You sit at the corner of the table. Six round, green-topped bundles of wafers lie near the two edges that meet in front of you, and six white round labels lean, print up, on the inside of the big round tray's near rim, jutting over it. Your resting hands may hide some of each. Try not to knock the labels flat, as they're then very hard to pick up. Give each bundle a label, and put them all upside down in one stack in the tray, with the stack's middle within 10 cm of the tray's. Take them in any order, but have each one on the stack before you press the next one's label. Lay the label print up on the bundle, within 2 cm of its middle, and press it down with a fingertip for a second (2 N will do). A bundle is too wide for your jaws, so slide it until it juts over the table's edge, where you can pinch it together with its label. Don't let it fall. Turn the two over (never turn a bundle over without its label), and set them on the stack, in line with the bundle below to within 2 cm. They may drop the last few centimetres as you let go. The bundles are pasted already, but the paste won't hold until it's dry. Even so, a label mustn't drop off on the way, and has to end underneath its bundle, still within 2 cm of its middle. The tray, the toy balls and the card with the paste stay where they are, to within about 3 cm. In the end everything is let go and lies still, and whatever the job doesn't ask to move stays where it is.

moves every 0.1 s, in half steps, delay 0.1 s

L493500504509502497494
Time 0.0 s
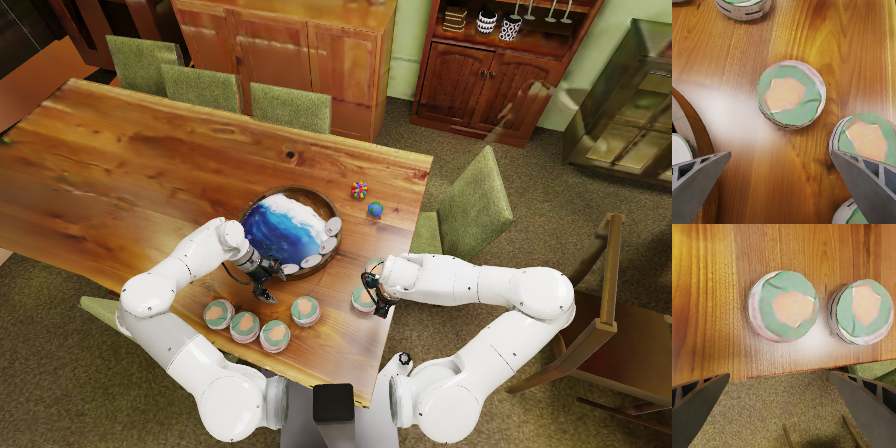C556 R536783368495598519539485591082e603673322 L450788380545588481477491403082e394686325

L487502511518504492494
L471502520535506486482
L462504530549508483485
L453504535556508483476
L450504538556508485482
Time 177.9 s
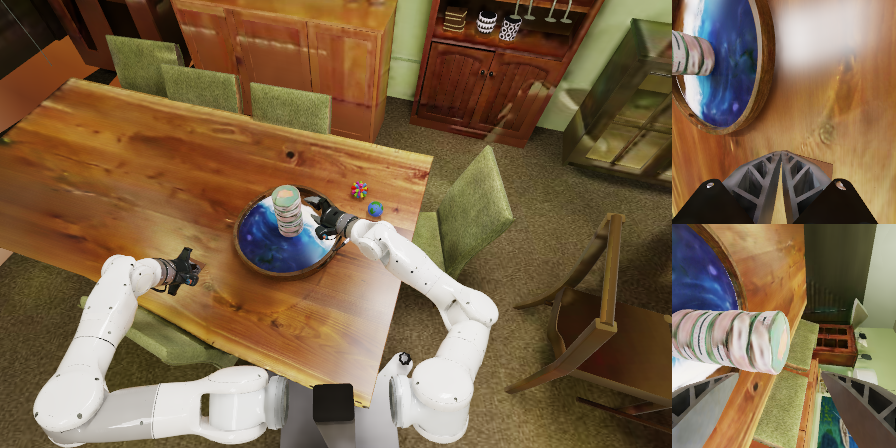C556 R475748438429531564477405521068e585732335 L387765389522586547464551422000e380681277

hold
hold
hold
hold
hold
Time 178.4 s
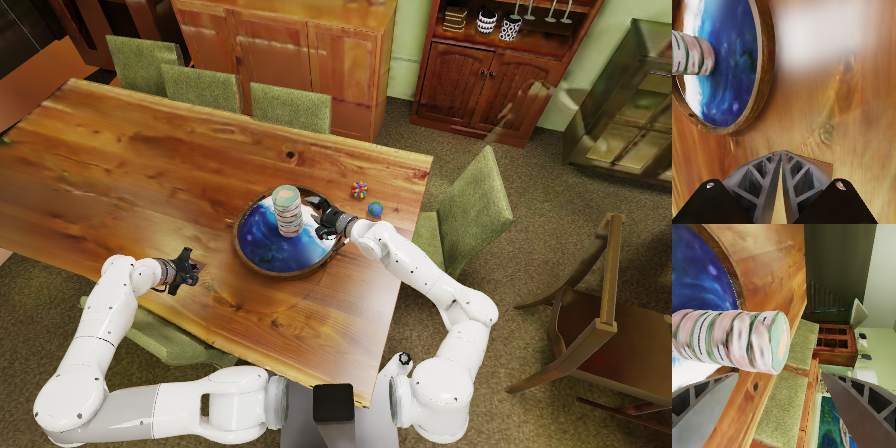C556 R475748438429531564477405521068e585732335 L387765389522586547464551422000e380681277

done
